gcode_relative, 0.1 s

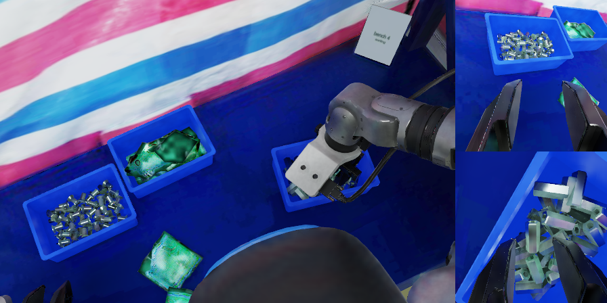R 241 -192 45, -17 12 -98, 90 42 -11, 30. L 215 220 128, 77 -40 -50, -24 -90 35, 34. Camera 57 49 768, 36 -15 -92, -38 -92 0

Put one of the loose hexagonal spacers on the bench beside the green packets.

T1 G91 G1 X-0.6 Y0.2 Z-1.5 A0.0 B0.0 C0.0 S29.3
T2 G91 G1 X0.0 Y0.0 Z0.0 A0.0 B0.0 C0.0 S34.4
